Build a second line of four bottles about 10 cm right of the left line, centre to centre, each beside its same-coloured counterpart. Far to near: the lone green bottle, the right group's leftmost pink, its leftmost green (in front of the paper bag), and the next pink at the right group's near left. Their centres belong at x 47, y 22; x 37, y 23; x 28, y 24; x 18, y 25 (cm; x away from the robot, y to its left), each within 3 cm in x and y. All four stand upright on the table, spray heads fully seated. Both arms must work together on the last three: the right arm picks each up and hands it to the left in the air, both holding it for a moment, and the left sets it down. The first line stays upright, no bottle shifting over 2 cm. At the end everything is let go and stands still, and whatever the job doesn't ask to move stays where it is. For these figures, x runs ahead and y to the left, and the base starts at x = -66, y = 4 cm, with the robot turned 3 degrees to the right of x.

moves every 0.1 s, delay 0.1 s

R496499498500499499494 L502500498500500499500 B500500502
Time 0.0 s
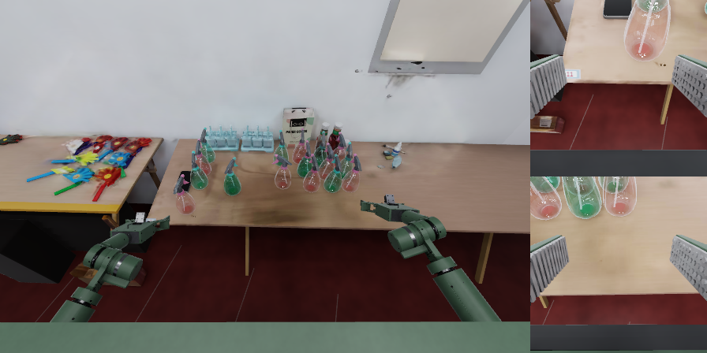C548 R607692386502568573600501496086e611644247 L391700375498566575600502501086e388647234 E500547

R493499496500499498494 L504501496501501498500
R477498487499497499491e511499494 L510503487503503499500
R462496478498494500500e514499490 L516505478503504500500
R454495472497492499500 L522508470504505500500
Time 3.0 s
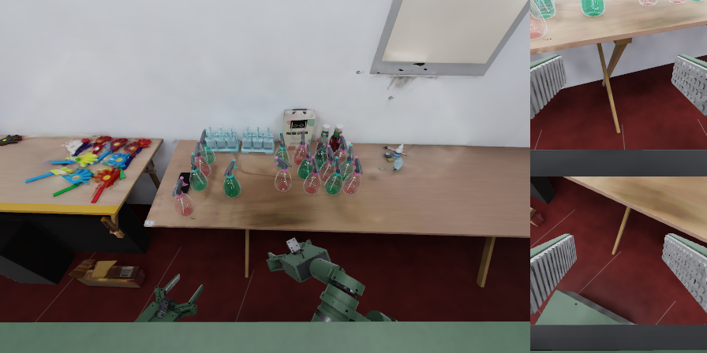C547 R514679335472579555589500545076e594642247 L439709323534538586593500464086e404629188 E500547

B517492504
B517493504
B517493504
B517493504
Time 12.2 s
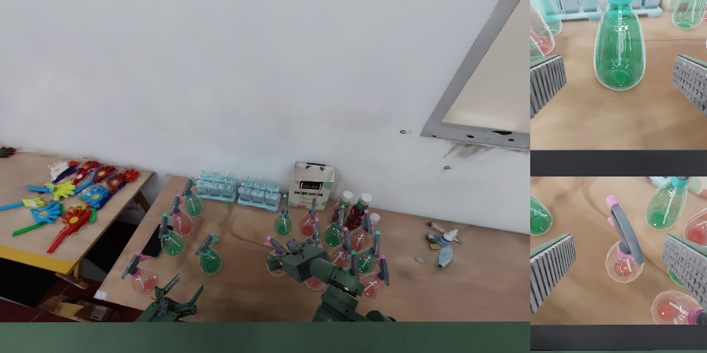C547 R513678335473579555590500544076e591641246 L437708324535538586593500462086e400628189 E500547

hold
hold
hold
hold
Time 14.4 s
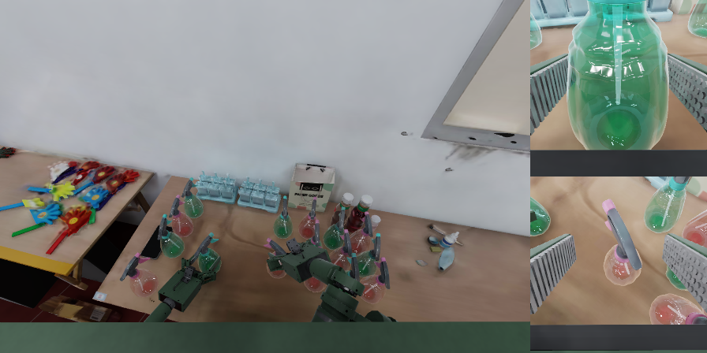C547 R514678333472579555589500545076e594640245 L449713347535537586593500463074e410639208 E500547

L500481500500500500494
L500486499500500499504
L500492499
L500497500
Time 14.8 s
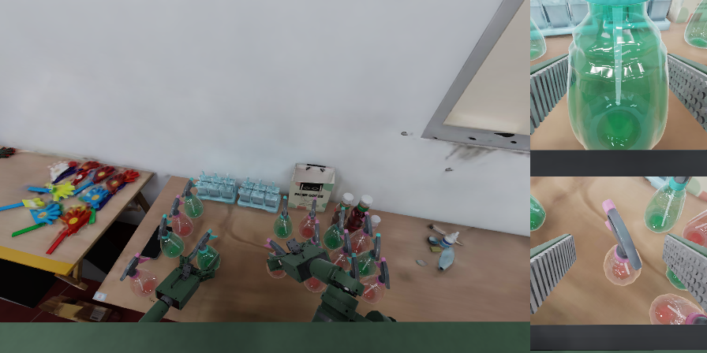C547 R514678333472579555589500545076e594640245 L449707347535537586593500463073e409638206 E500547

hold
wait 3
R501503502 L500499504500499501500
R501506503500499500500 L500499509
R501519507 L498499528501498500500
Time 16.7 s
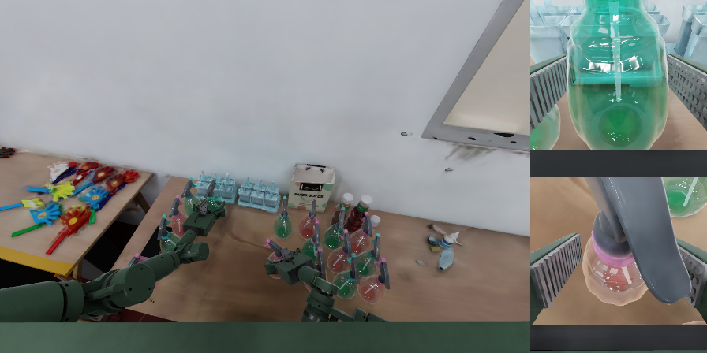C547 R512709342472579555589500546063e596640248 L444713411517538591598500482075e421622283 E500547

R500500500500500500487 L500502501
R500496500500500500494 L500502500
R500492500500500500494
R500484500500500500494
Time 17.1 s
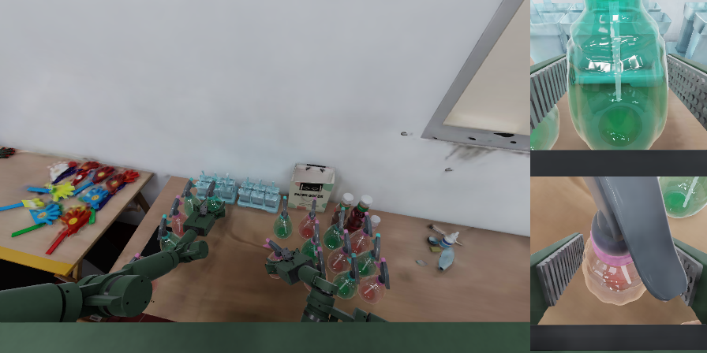C547 R512708342472579555589500546062e596640248 L444714411517538591598501481075e419622284 E500547

R500477500500500500504
R499482501
R499489501
R500495500
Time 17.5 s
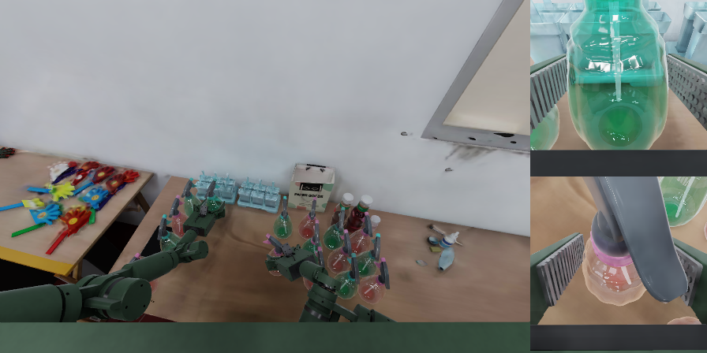C547 R512700342472579555589500546062e596640248 L444714411517538591598501481075e419623284 E500547

hold
hold
hold
hold
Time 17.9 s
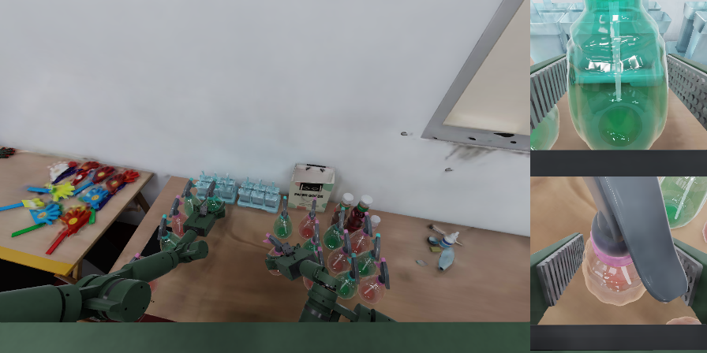C547 R512700342472579555589500546062e595640248 L444714411517538591598501481075e419623284 E500547

L500500499500500499514
L500499499500500499511
L498495488500500499509
L497490477
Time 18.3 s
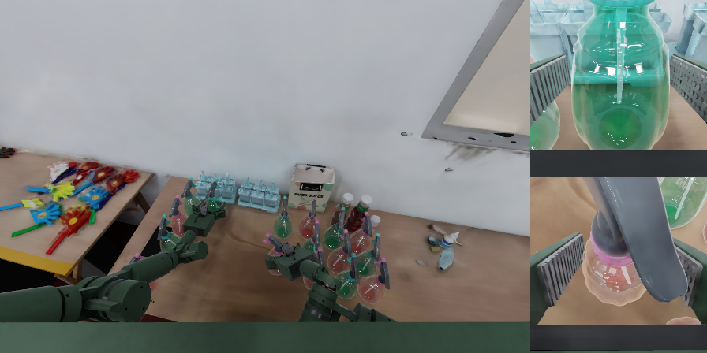C547 R512700342472579555589500546062e596640248 L447711411519536591598499480082e421626275 E500547

L488490455e520532417
L495484446
R495500502500498500500 L506487440501506500500
R491500503500497500500 L515489437503512500500
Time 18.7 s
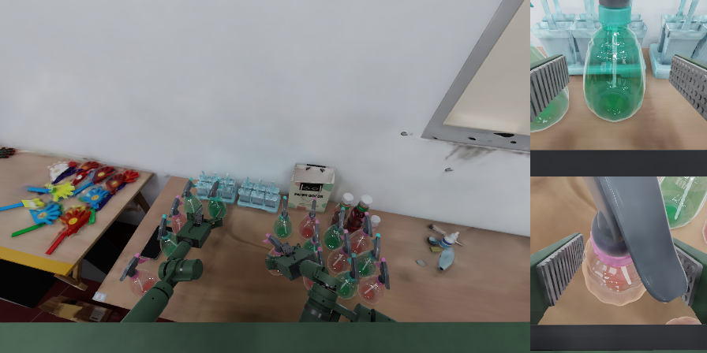C547 R511700342471579554588500547062e594639250 L447704390522535591597499477082e421638244 E500547

R474500510500492500500 L522495436504516500500
R458500516500487500500 L528498438505520499500
R450498521501485500500 L529499439505521498500
R444498523501483500500 L529498440505521498500
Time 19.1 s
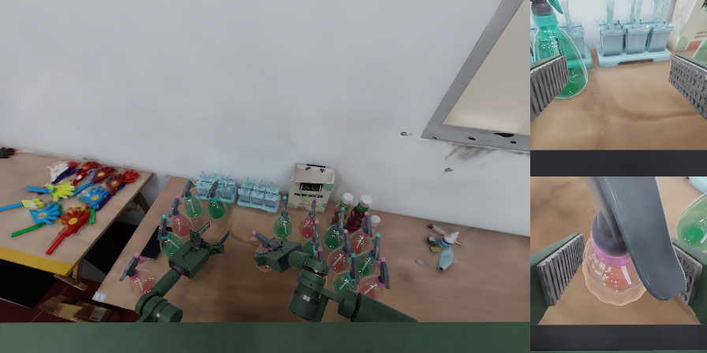C547 R497701347464579549580500559062e590636259 L458701366545528585588499453082e399643228 E500547

R458498518500488500500 L527497446505520498500
R473498512500492500500e491480533 L524497451504518498500
R486499506500496500500e502486525 L515498469503512499500
R499499505 L507499485502506500500
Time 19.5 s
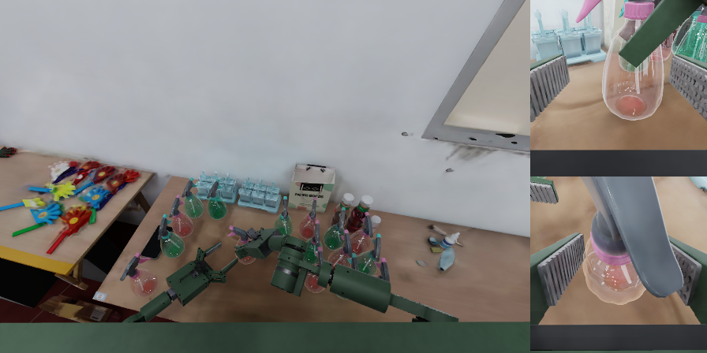C547 R481701353455579542569500572062e582628273 L471700342570520569571499429082e378640228 E500547

L502498494
hold
Re507496508 L499499501
Re507496508 L499499501
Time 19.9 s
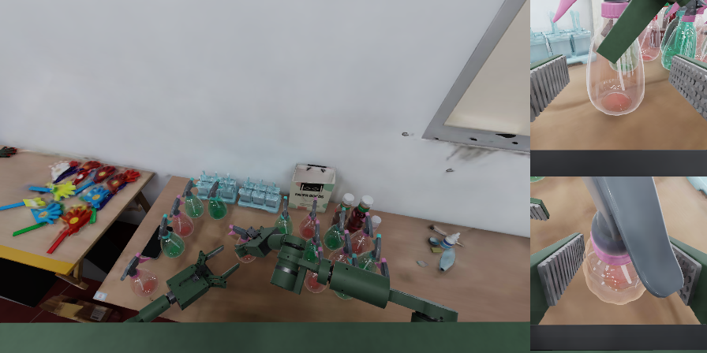C547 R481701353456579542569500572062e583627275 L473700340571519568569499428082e376640228 E500547

L498498502
L499499501
hold
hold
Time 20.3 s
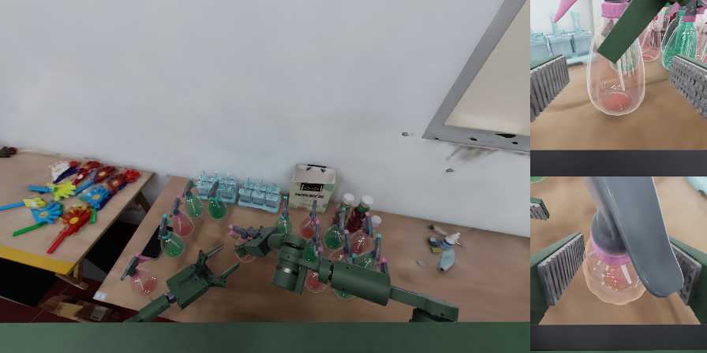C547 R481701354456579542569500572062e583626276 L472699340571519568569500428082e376640228 E500547

hold
hold
L501501503
L503502505
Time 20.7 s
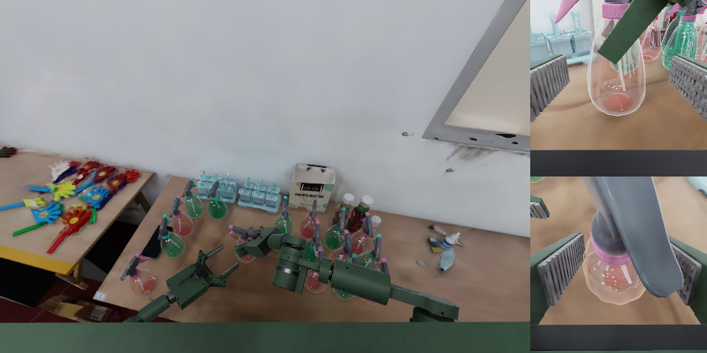C547 R481701354456579542569500572062e584626277 L472700341571520568569500428082e378640230 E500547

L513504515
L522507524500501500500
L527506528
L529505529
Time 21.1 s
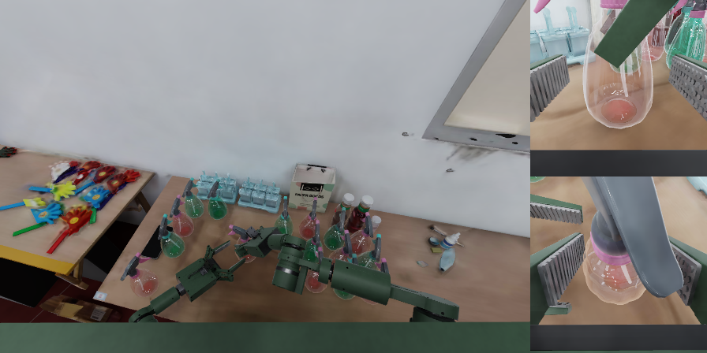C547 R481701354456579542569500572062e584626277 L481703349572520567568500427082e384642238 E500547

L522503521
L515501514
L508500508500500500494
L503499504501500500494
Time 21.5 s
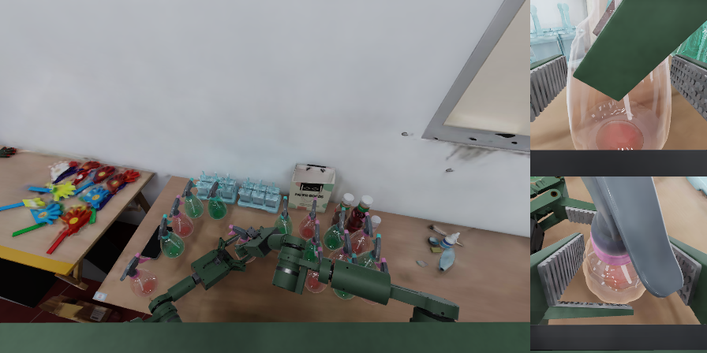C547 R481701354456579542569500572062e584626277 L487705356572520567568500427082e391642246 E500547

L501500501500500500494
L500500501500500500487
L500499500500500500487
L500499500500500500487
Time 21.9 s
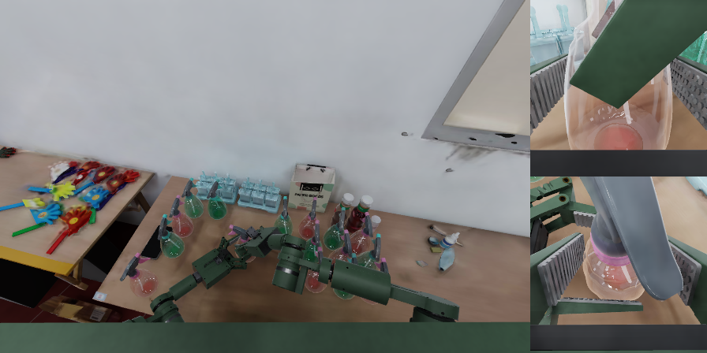C547 R481701354456579543569500572062e584626277 L488705356572520567568500427072e392642247 E500547

L500500500500500500487
L500500501500500500494
L500499501500500500494
L500500500500500500494
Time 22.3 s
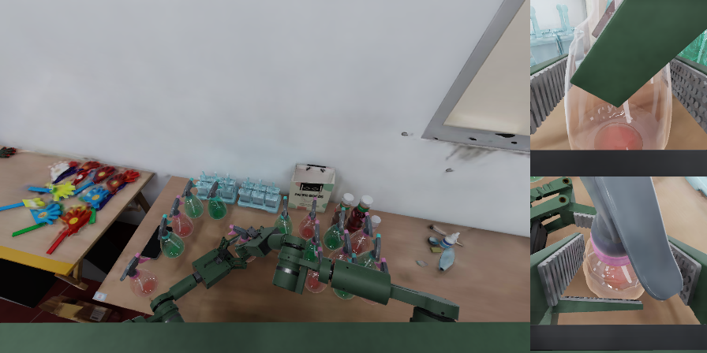C547 R481701354456579543569500572062e584626277 L488705356572520567568500427072e392642247 E500547

L500500500500500500504
hold
hold
hold
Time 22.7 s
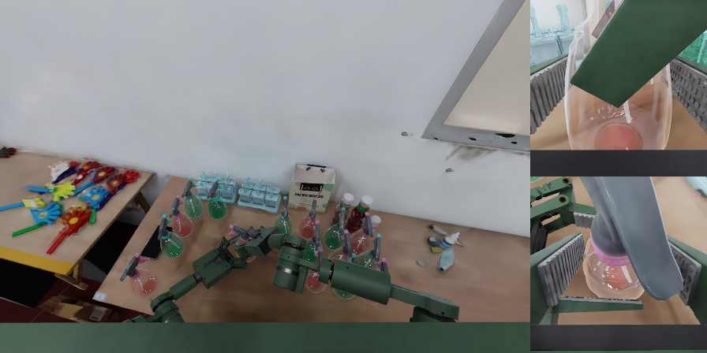C547 R481701354456579543569500572062e584626277 L488705356572520567568500427072e392642247 E500547

R500499499500499500515
R500499499500499500515
R505490495500500500512
R511481490
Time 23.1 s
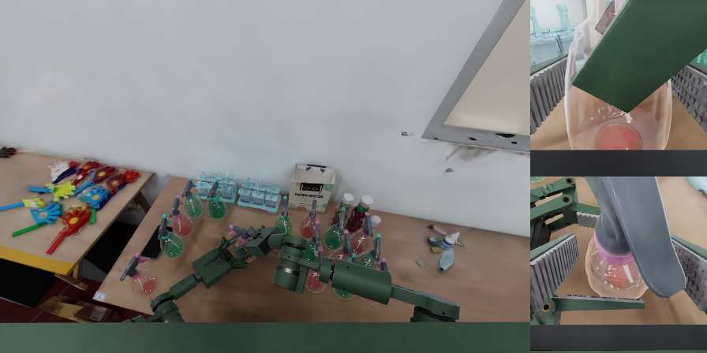C547 R482699352455579542569500573074e586626277 L488705356572520567568500427072e392642247 E500547

R517472487500501500500e527502505 L499499500
R522466485500502500500e530502505
R529471502501509500500 L488500507500494500500
R534478518501517501500 L477500514500489500500
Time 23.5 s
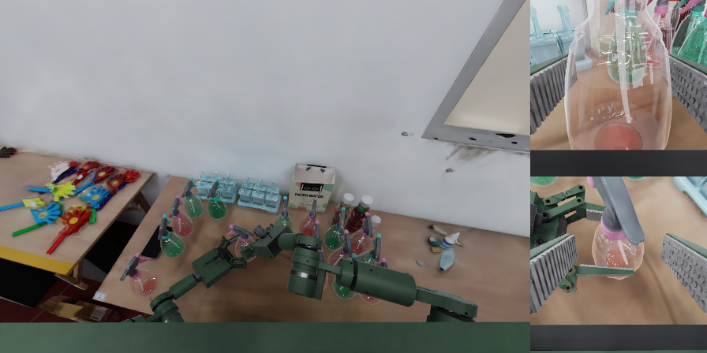C547 R492686349459579546574500567074e593628278 L486704358569520570571500430072e395642244 E500547

R540484532500525500500 L461501523500481500500
R544488544500531500500 L447502531500475500500
R542488544500531500500 L443507532500473499500
R542489543500530500500 L441510534500471499500
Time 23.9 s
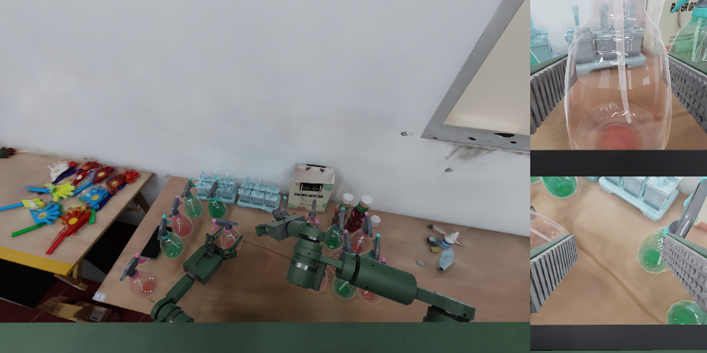C547 R511680367483579559596500528074e590627278 L464706371541519589591501459072e408642239 E500547

R530491532501521500500 L442511534500472499500
R519494520500513500500 L444511534500473499500
R510497510500507500500 L460508526500480500500
R502498503 L475504519500488500500
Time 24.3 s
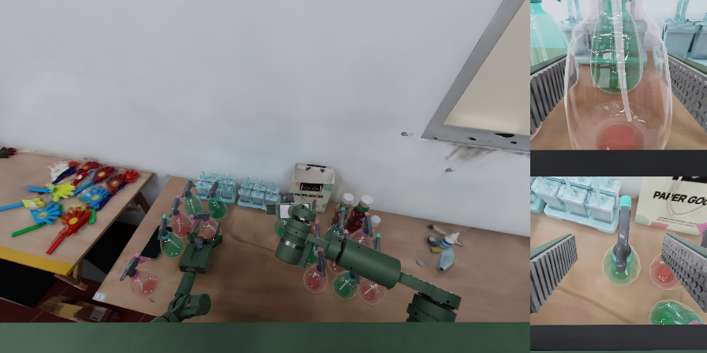C547 R521678377498579562600500504074e584623282 L441711383504519598600500496073e424638248 E500547

L486503511500494500500
L496501505
L498502501
hold
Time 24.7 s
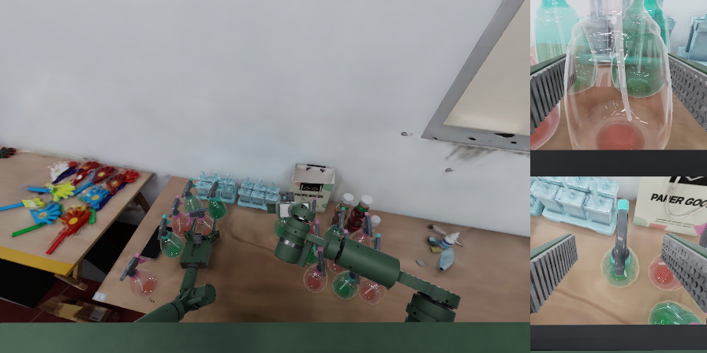C547 R521678377498578562600500504074e584623282 L437713386498519598600500502073e425635257 E500547

hold
hold
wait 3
R500503500 L500500500500500500514
R500506501 L500500499500500499512
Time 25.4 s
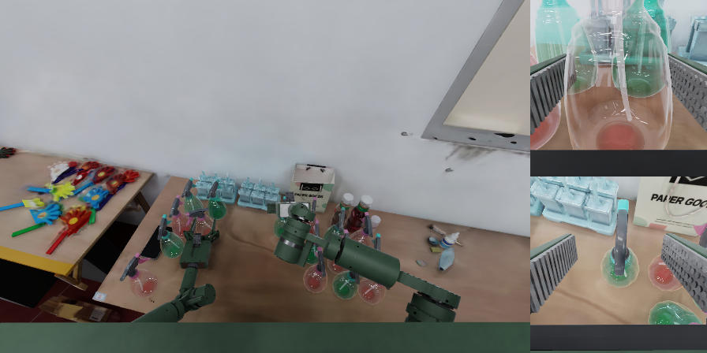C547 R521678377498578562600500504074e584623282 L437713386498519598600500502074e425635256 E500547

R500519504 L500495488500500499510
R500531507 L500490477500500500505
R501540509 L501487460
R501545511 L504481450500501500500
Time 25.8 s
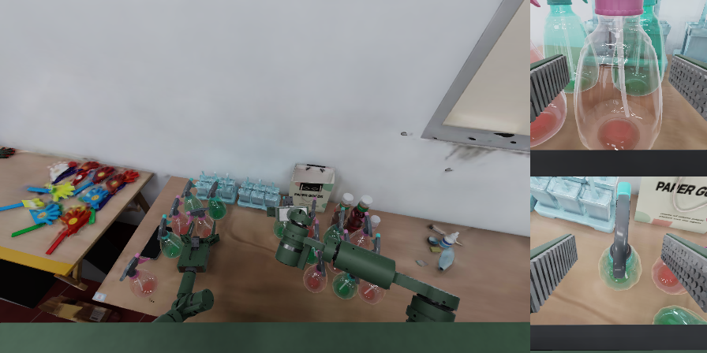C547 R520691380497578562600500504074e582623281 L437708377499519598600500501082e426637239 E500547

R501541510 L517484447499511500500
R500536509 L529488449499520500500
R500526506 L541492454500529500500e427511460
R501516504 L552495459500536501500
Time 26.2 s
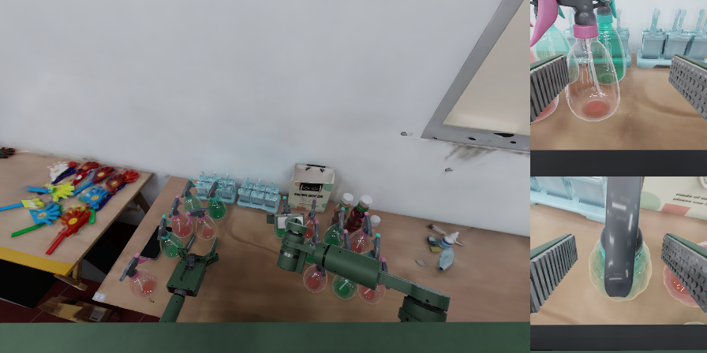C547 R520705384497578562600500504074e578622280 L447702359521519596598499479082e419638218 E500547

R500509502499500500494 L550496462500535501500
R500503501499500500494 L547496465500533501500
R500501501500500500494 L532497477500524501500
R500500500500500500487 L517498487500514501500
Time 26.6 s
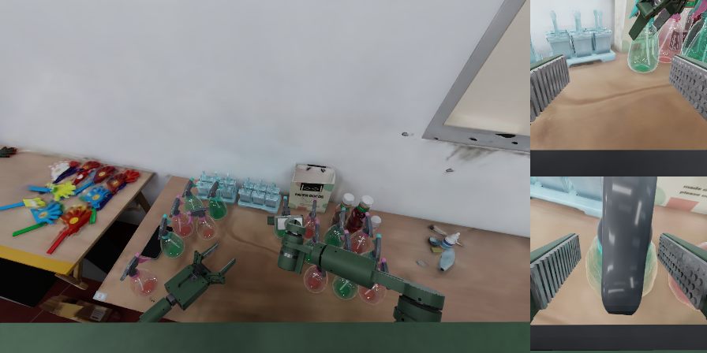C547 R521709385498579561600500504068e575620280 L470700342567519571573499432082e382641223 E500547

R499500500500500500487 L509498494501506501500
R499500500500500500487 L502499499
R500496500500500500487
R500493500500500500494
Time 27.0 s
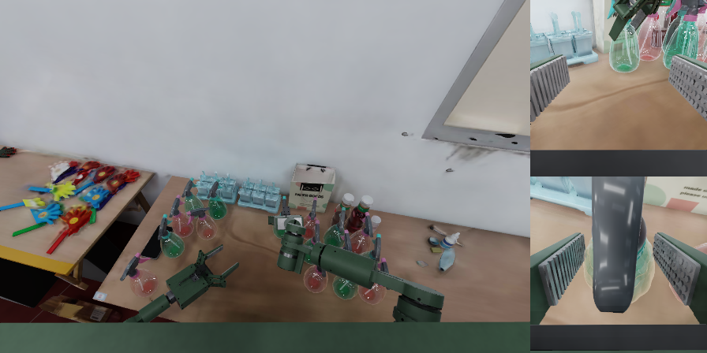C547 R520708385498579561600500504061e576620281 L472700341571519568569500428082e377640228 E500547

R500484500500500500494
R500476500500500500494
R499482500501500501504
R499490500
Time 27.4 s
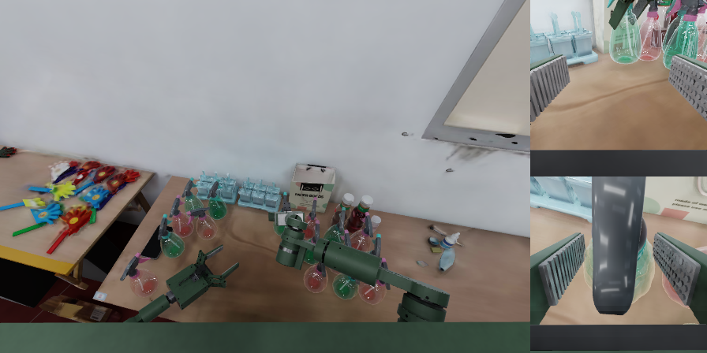C547 R520701385498579561600500504061e578621281 L472700341571519568569500428082e377640228 E500547

R500496500
hold
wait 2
R497500498500498499500
R493500495500496499500
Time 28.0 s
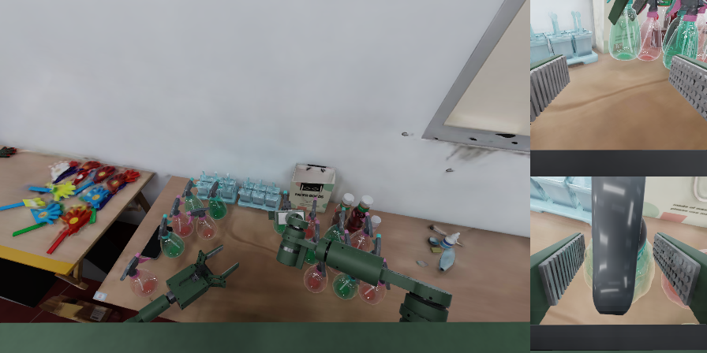C547 R520700384497579562600500505061e580622281 L472700341571519568569500428082e377640228 E500547

R477500483499488500500
R464501472499480500500
R455501464500476500500
R449501459500472500500
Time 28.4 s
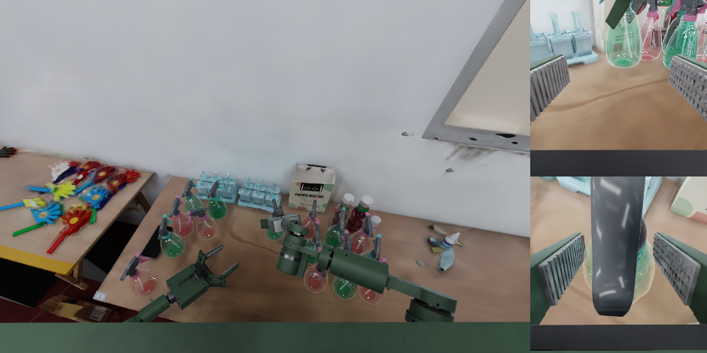C547 R508699375483579559596499528061e583624279 L472700341571519568569500428082e377640228 E500547

R449501459500472500500
R450501460500473500500
R462500470500479500500
R475500480500486500500
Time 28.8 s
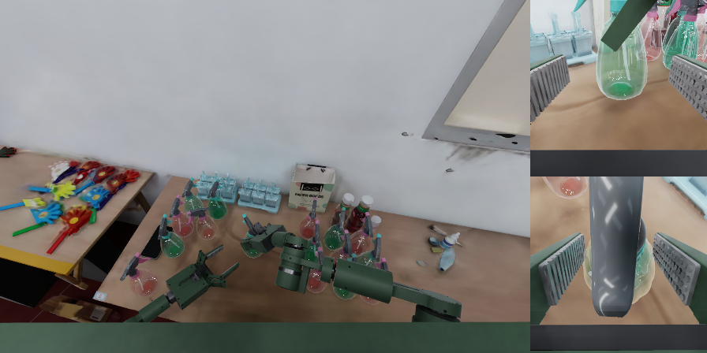C547 R484700356459579546574499567061e585626278 L472700341571519568569500428082e377640228 E500547

R487500490500493500500
R496499498
hold
hold
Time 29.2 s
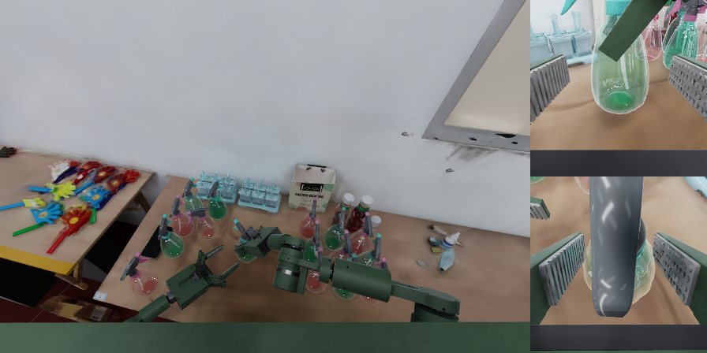C547 R481700354456579543570499572061e585625279 L472700341571519568569500428082e377640228 E500547

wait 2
L502501502499501499500
L504502504
L513504514
L523507523
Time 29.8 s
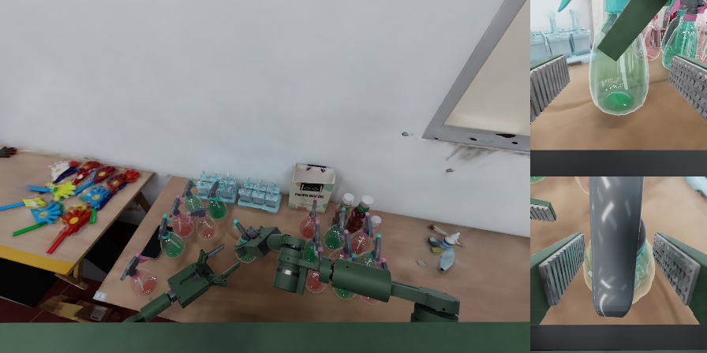C547 R481700354456579543570499572061e584625279 L474701342572520567569499427082e378640231 E500547

L527506527
L528505527
L521503521
L514501514
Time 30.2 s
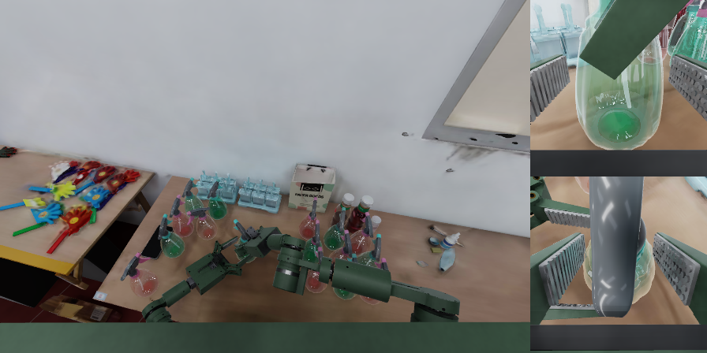C547 R481700354456579543570499572061e584625279 L486704354572519567568499427082e389642243 E500547

L508500508501501500494
L504499504501501500494
L501500502500500500494
L500500501500499500487
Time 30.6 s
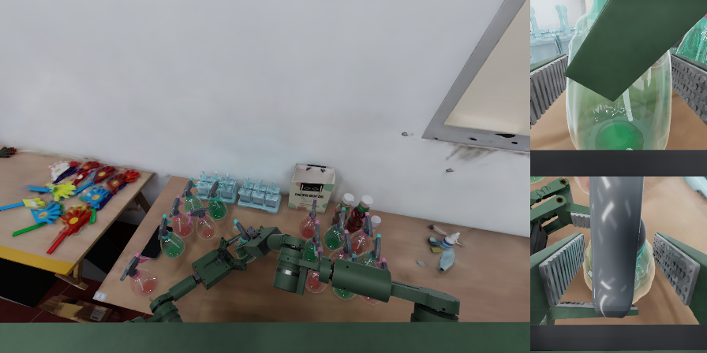C547 R481700354456579543570499572061e584625279 L488704356572519567568499427078e392642246 E500547

L500500500500500500487
L499500500500500500487
L499499501500500500487
L500499500500500500494
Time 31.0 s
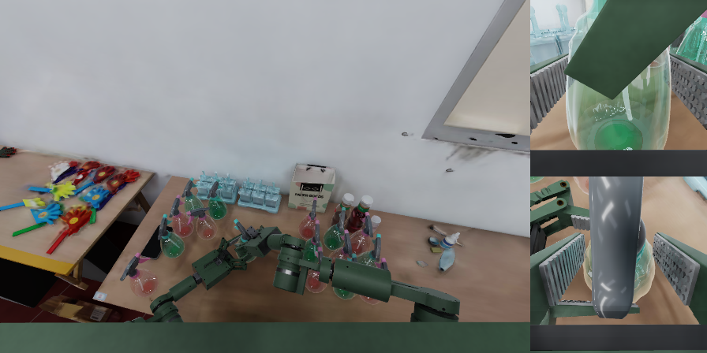C547 R481700354457579543570499572061e585625279 L488705356572519567568499427075e392642246 E500547

L500500500500500500494
L500500500500500500494
L500499501500500500504
hold
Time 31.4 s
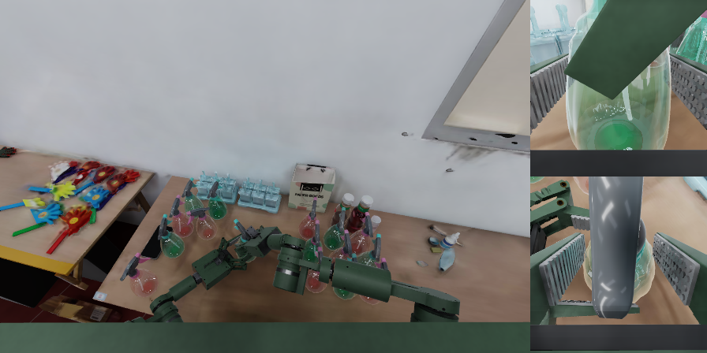C547 R481700354457579543570499572061e585625279 L488705356572519567568499427075e392642246 E500547

R500500499500499500516
R501499499500499500516 L500500500500500501500
R506490495499500500513
R511481490
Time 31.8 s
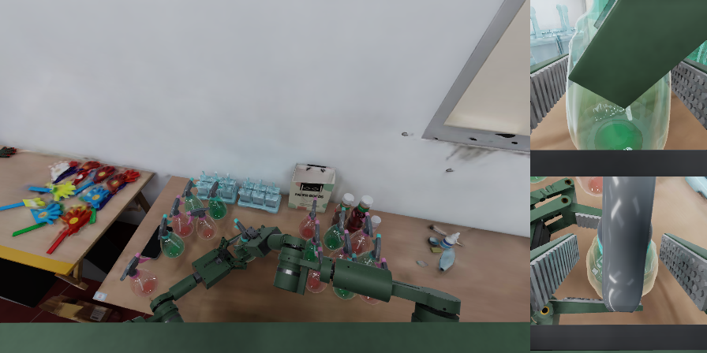C547 R481699353456579543569500572073e586625279 L488704356572519567568500427075e392642246 E500547

R517473485500501500500 L499500499
R522467481
R533473480501506501500e530509491 L487500498500495500500
R542480480501511501500e530513482 L474500497500491500500
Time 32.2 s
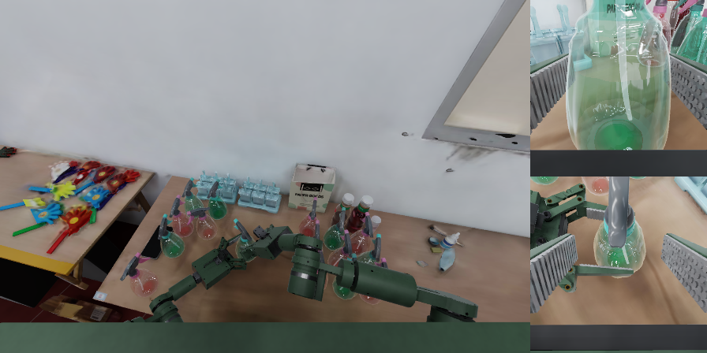C547 R490687346457579544571500570075e595628277 L487704356571519568569500428075e392642244 E500547

R552488478500515500500 L456502496500486500500
R560493477500519500500 L442503497500481500500
R562495475500519500500 L437509499499479500500
R562495474499520500500 L435513503499479500500
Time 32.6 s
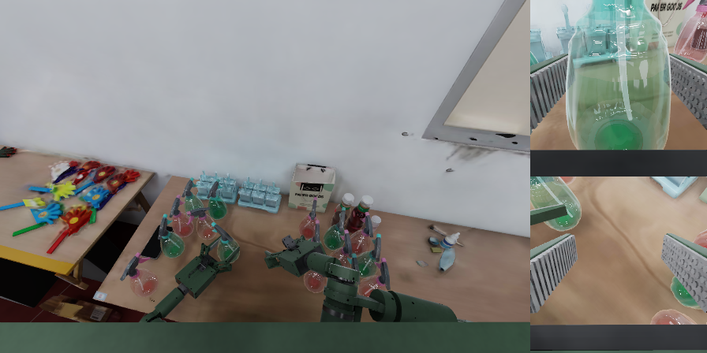C547 R518681335472579555589499546075e609635262 L462706355549519585587501450075e398643227 E500547

R561494475499520500500 L437515509499479500500
R560494475500519500500 L439516513500480500500
R550496479500516500500e513505463 L455511512500485500500
R538497484500512500500e509503469 L471507510500490500500
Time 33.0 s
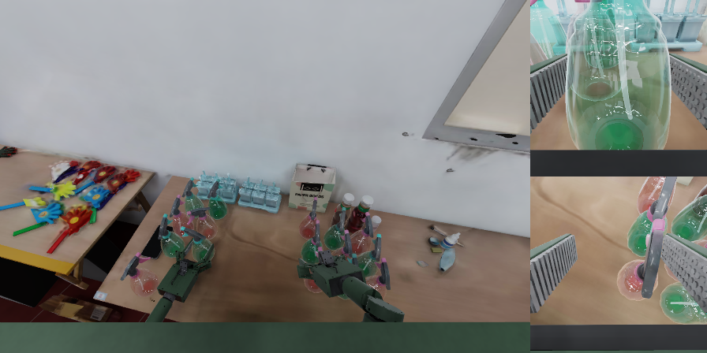C547 R544678325489579561598500519075e617639248 L437712360523520595597500477075e407642223 E500547

R521499491500506500500 L485505505500495500500
R507500496500502500500 L496504502
R503500499 L498502501
L499501501
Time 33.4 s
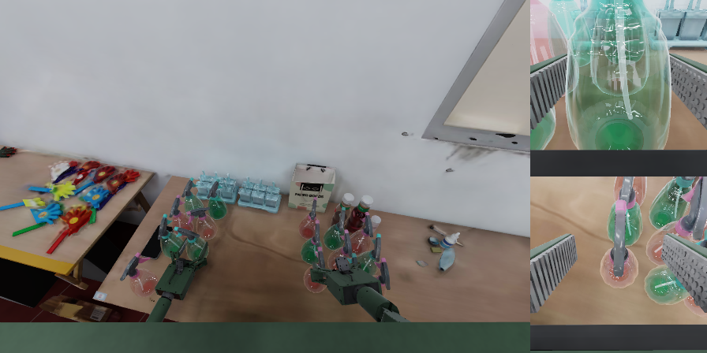C547 R549678323492579561599500513075e619639242 L433714361519519596598500481075e409642225 E500547

hold
hold
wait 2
R500503500 L499500499500500500514
R499506500 L499500498500500500510
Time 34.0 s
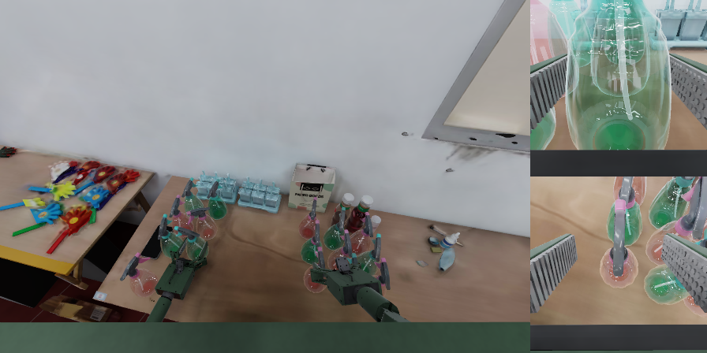C547 R549678323492579561599500513075e619639241 L433714362519519596598500481076e409642225 E500547

R499519503 L497495487500500500508
R499531506 L495490478
R500539509 L495485464
R500544511 L495480454499501500500
